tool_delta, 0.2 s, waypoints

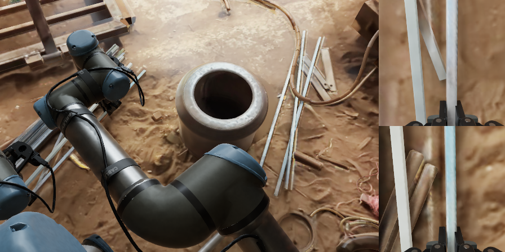R -271 876 560, 0 100 0, 87 -1 -50, 12. L -451 849 250, -3 100 -6, 86 0 -50, 12. Camera 895, 0 87 50, 100 0 0

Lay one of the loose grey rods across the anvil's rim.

R501501458501500500488 L499500460501500500488
